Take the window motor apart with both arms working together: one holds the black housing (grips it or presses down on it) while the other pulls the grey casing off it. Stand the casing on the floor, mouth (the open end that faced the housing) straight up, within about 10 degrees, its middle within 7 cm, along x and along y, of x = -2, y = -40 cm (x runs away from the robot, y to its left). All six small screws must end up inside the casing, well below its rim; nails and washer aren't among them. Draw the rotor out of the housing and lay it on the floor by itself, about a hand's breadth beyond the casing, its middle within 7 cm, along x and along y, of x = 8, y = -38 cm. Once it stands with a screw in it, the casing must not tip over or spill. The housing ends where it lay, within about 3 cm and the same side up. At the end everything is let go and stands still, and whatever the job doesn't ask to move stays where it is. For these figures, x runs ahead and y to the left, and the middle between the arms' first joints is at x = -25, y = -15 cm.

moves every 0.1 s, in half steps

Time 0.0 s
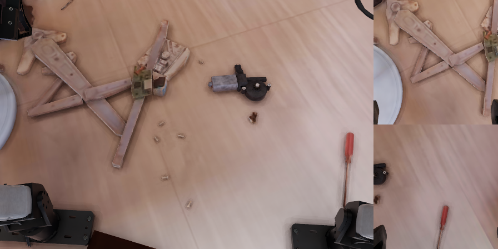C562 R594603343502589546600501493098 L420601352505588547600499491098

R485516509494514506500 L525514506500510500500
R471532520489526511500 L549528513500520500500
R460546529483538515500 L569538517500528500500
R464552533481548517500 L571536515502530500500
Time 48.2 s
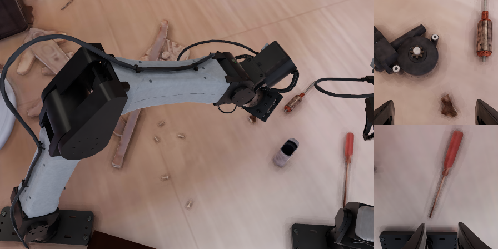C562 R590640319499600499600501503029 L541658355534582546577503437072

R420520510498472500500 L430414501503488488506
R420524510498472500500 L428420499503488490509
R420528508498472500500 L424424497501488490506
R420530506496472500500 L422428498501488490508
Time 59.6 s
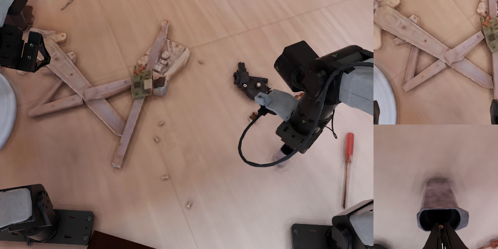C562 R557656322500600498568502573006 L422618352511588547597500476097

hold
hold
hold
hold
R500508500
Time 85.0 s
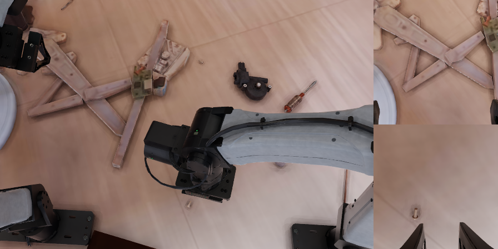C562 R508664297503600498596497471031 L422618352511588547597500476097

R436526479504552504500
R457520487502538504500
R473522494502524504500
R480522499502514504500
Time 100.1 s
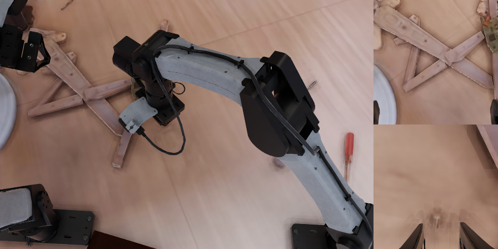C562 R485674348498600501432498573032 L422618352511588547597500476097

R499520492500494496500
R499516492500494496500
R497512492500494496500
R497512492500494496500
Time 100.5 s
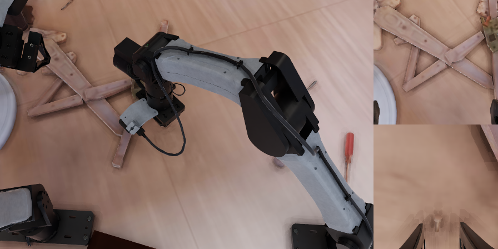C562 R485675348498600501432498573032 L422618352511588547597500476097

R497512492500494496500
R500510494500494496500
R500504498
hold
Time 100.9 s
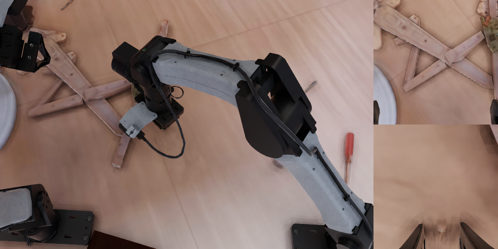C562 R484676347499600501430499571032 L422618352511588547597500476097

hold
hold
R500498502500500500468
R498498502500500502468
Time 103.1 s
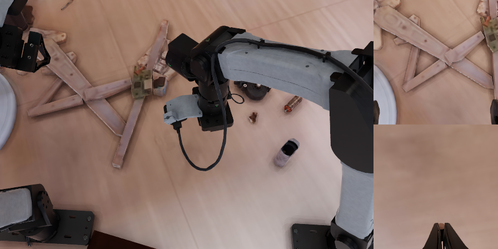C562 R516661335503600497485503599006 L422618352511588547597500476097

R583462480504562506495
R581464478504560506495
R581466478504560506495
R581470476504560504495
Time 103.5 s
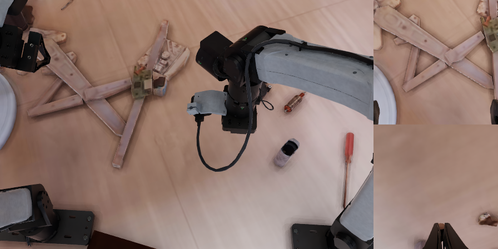C562 R529657332502600498513502599006 L422618352511588547597500476097

R580472474504558504495
R582476472502558504495
R586478470502558502495
R582482470502556502495
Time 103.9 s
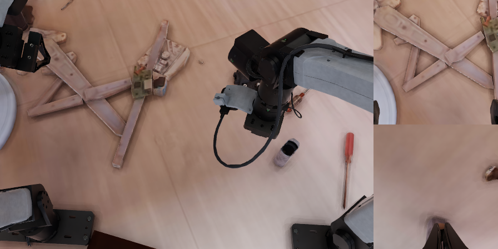C562 R541655329501600499541501591006 L422618352511588547597500476097

R558486476502542502495
R553488478502536502495
R551492478500532502495
R551492478500532502495
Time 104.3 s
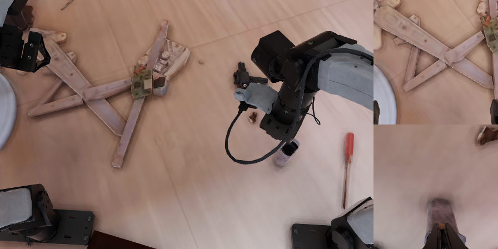C562 R549654327501600499556501583006 L422618352511588547597500476097

R543490479500528502495
R529492482500520502495
R523498484502516502495
R521504484500514502495
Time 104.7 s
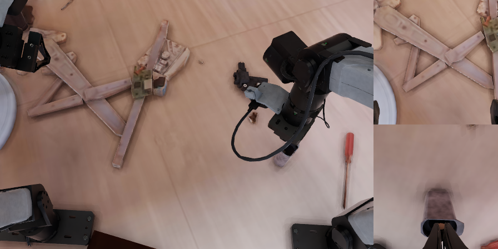C562 R553654325501600498563501577006 L422618352511588547597500476097

R523506482500514502495
R523504484502514502495
R521504486502514504495
R517504491504514504495
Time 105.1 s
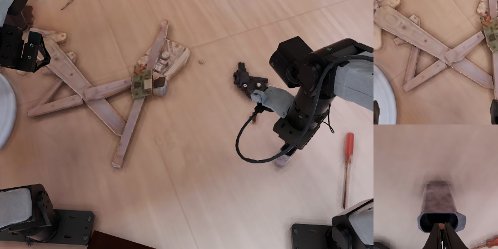C562 R556656323502600496567502574006 L422618352511588547597500476097

R512502493504510504495
R508498493504508504495
R506494496504506504495
R506494496504506504495
R506494496504506504495
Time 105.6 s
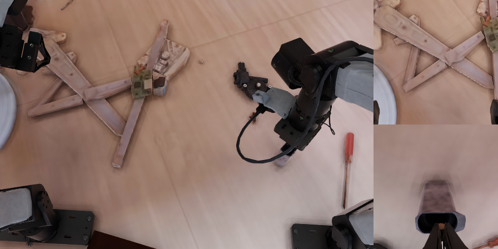C562 R557656323501600497568502573006 L422618352511588547597500476097

R506494496504506504495
R504496496502504504495
R502500496
hold
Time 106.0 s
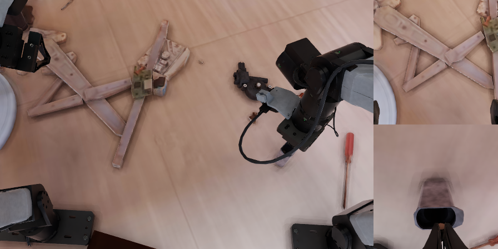C562 R557656323500600498570501572006 L422618352511588547597500476097

hold
hold
hold
R500510498
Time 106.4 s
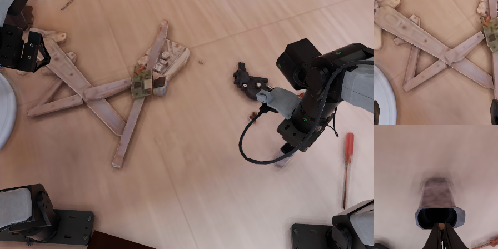C562 R557656323499600498570502572006 L422618352511588547597500476097

R502520498
R504524496
R502524496
R502514498
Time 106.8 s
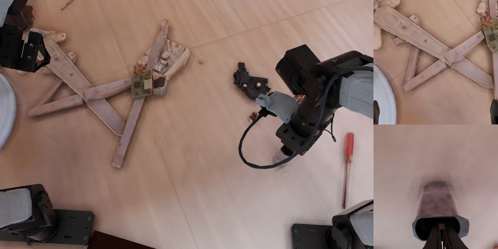C562 R557659322499600499570502571006 L422618352511588547597500476097

R502508498
R500504500498500498514
R500504500500500498508
hold
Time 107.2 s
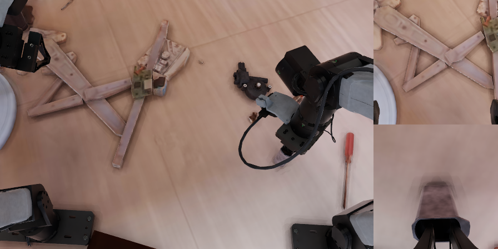C562 R558660322499600499570502571015 L422618352511588547597500476097

hold
hold
hold
hold
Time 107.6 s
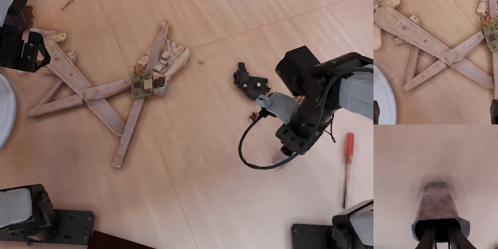C562 R558660322499600499571502571014 L422618352511588547597500476097

R495480508
R489458519500498502500
R471458546506496506510
R455470571511494509510
R447486576509494511513
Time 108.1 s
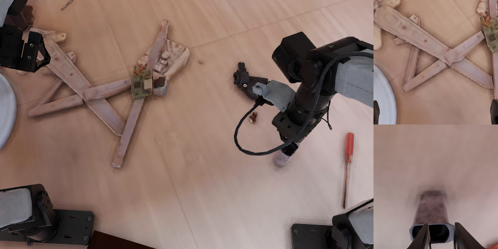C562 R555656329498600500571501571025 L422618352511588547597500476097

R441492578509492511508
R439492577511490513505
R437492579511488515500
R437494577509488515500
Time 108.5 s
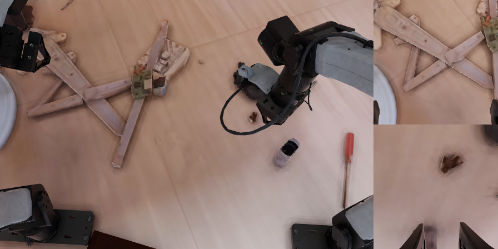C562 R547657341493600505569501572031 L422618352511588547597500476097

R437494577509488515500
R437496577511488515500
R437496577511486515500
R437496577509486515500
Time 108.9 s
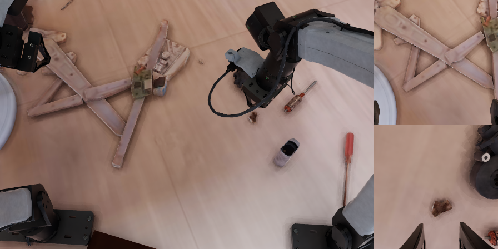C562 R539659353487599509567502574031 L422618352511588547597500476097

R435496577509486515500
R435496579511486515500
R435496579511486515500
R435498577511486513500
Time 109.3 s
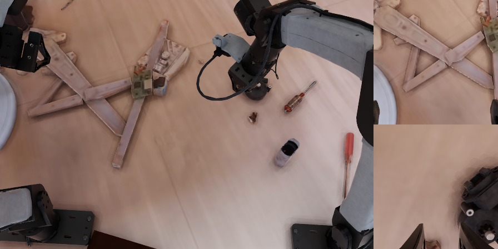C562 R532660366481597513564502576031 L422618352511588547597500476097

R435498577509486513500
R435498577509486513500
R435498577511486515500
R435500575511486515500
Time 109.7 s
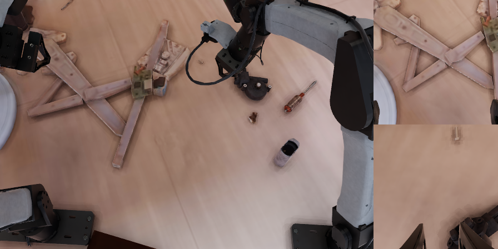C562 R524662379475595517562502579031 L422618352511588547597500476097

R435500575511486515500
R435500575511486515500
R435500575511486515500
R441510566509488513500
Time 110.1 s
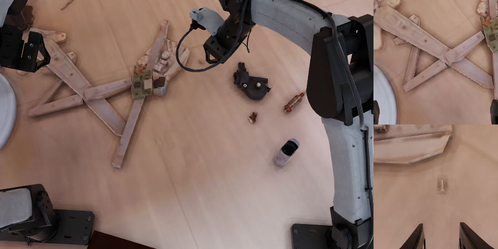C562 R516664391469593521559501581031 L422618352511588547597500476097

R448520554507488512500
R460520533505490508500
R471524518502490506500
R477522510504492506500
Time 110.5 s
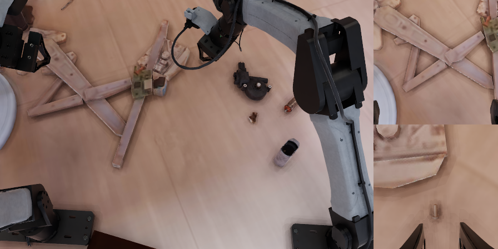C562 R512668397466591522557502582031 L422618352511588547597500476097

R478522508504492506500
R484528499500494504500
R489532489496494500500
R489534489494494500500
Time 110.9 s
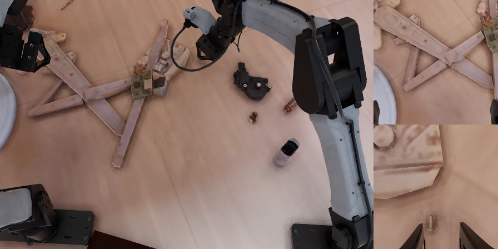C562 R512669398464590525557500582031 L422618352511588547597500476097

R489534491496494500500
R489538491496494500500
R489540489494494500500
R489538489494494500500
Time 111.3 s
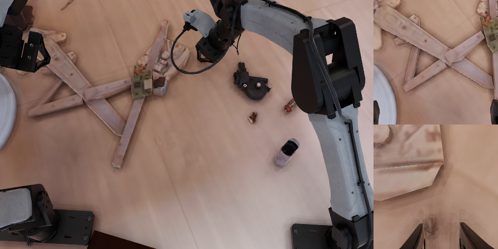C562 R511672398464590525557500582031 L422618352511588547597500476097

R489530489496494500500
R489524489496494500500
R489520489496494500500
R489516491496494500500
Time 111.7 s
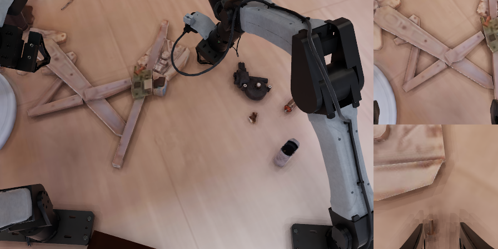C562 R511674398464590524557501582031 L422618352511588547597500476097

R489516491496494500500
R489514491496494500500
R492508495
R494500498
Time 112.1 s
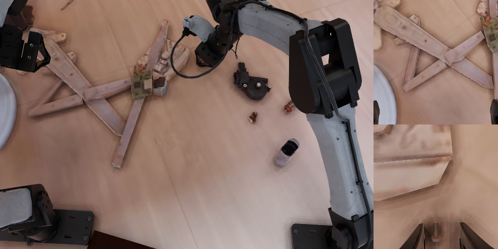C562 R511676397464591522556502583031 L422618352511588547597500476097

R494500498
R496500498
hold
hold
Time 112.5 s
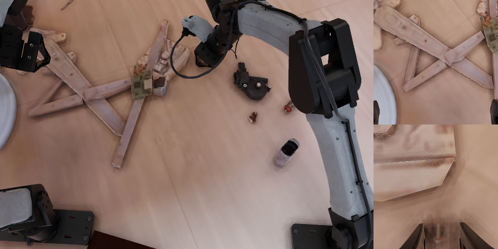C562 R510676397464591522555502584031 L422618352511588547597500476097

hold
hold
R500500502500500500469
R500500500500500500469
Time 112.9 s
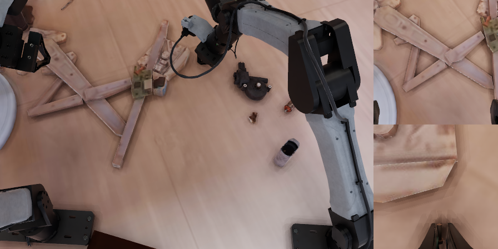C562 R510676397463590521555502584008 L422618352511588547597500476097

R500500500502500500490
R502500502502502500495
R504500500500502500495
R504500500500502500495
R504472500
R504444500
R515426483500502496495
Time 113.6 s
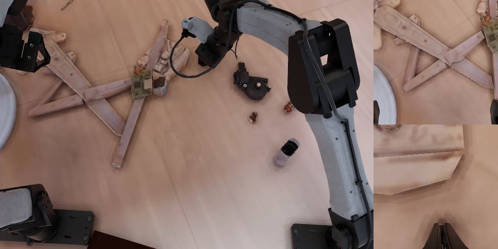C562 R511675394465592517554505584006 L422618352511588547597500476097

R521412478504504498495
R531410464506506498495
R540412449508508495495
R546422443506508494495
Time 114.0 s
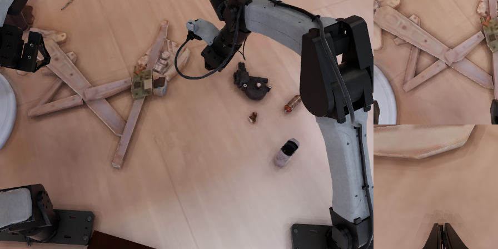C562 R516670386468594514555506583006 L422618352511588547597500476097

R548434442505510492495
R548442442503510492495
R550446440503510490495
R548444438503510490495
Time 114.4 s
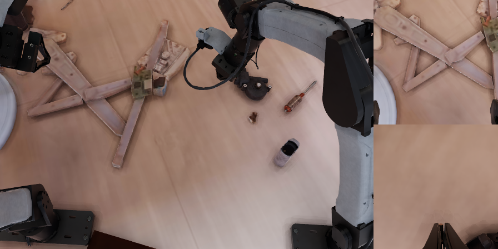C562 R523666375474596511558506581006 L422618352511588547597500476097

R550446436503510490495
R550448436503510490495
R551450434501510490495
R551454434501510490495
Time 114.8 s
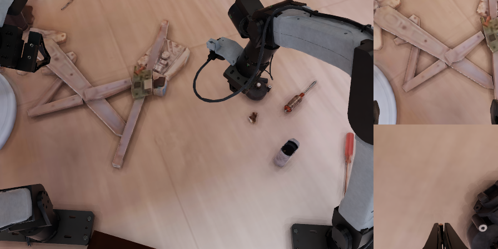C562 R530663363480598508561506579006 L422618352511588547597500476097

R551456434501510490495
R551456434501510490495
R551458434501510490495
R551460434501510490495
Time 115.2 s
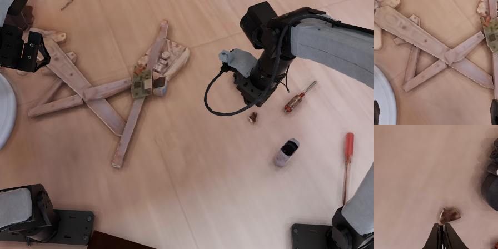C562 R538659350485599504563506577006 L422618352511588547597500476097

R551464434501510490495
R553468434501510488495
R553470432501510488495
R553474432501508488495
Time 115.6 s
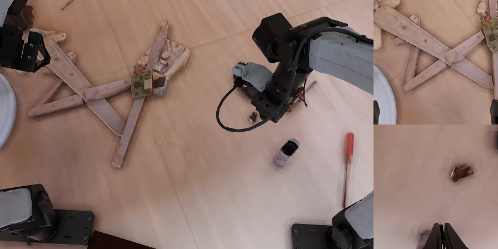C562 R545657338491600500566506575006 L422618352511588547597500476097

R552476436501508490495
R537480457503508492495
R533482464505508492495
R533484464503508492495
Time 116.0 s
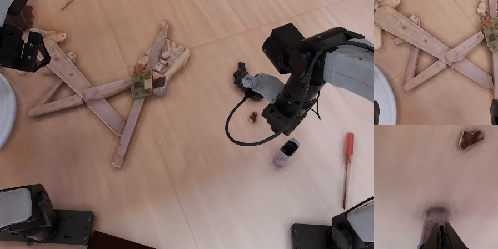C562 R550655330494600498568505573006 L422618352511588547597500476097

R533484462503506492495
R530484470504506494495
R526492476504504494495
R523496480504504496495
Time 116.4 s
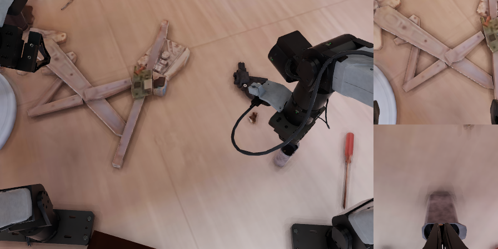C562 R553655325496600497569505572006 L422618352511588547597500476097

R521500482506504496495
R521498484506504496495
R521498484506506496495
R519498487506506496495
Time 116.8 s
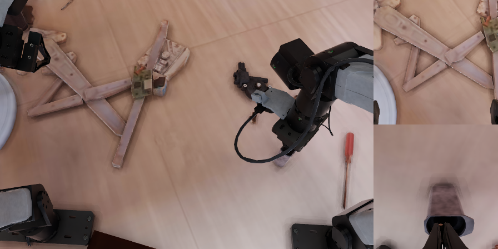C562 R555657322498600495569505572006 L422618352511588547597500476097

R517496491506504496495
R514492497506504498495
R510490501508504497495
R510490501508504497495
R510490501508504497495
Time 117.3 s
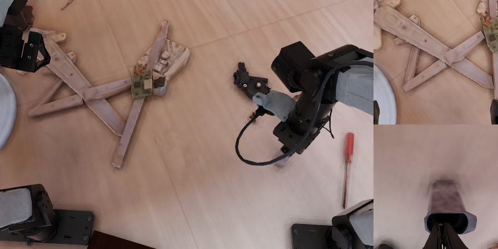C562 R556657321499600495570504571006 L422618352511588547597500476097

R510490501508502497495
R508492499506502500495
R506496500
hold
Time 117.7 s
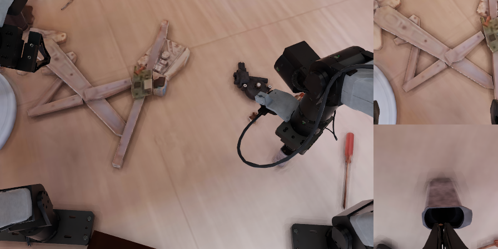C562 R556656321499600498570502571006 L422618352511588547597500476097

hold
hold
R502510500
R500520498
R500524500
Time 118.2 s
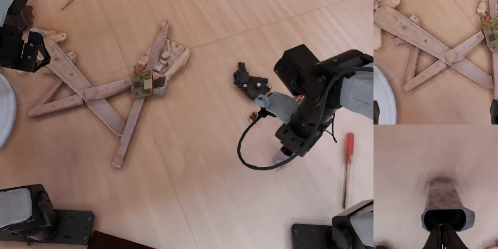C562 R557658321499600498570502571006 L422618352511588547597500476097

R498522502
R498514502
R498508502
R498504504500500500514
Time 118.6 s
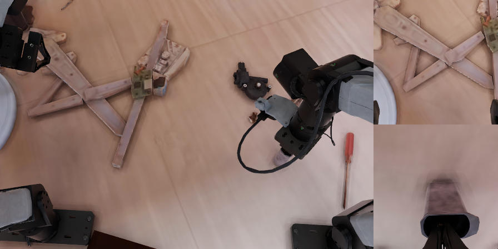C562 R557659320499600498570502571007 L422618352511588547597500476097

R498504504500500500508
R498504504
R498504502
R498504502
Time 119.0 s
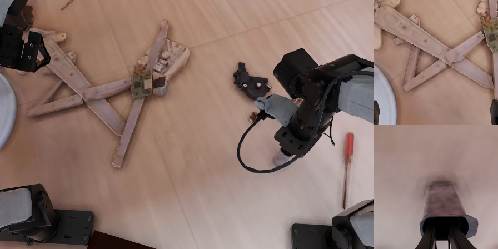C562 R557660321499600499570502571014 L422618352511588547597500476097

hold
hold
R502476498
R506450496502500502500
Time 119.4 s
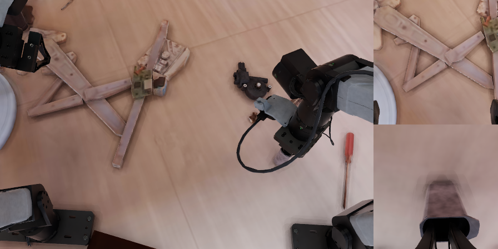C562 R557659320500600496570503571014 L422618352511588547597500476097

R513432491509500507530
R518420493521500517530
R525420486526498520540
R527424480524494522528
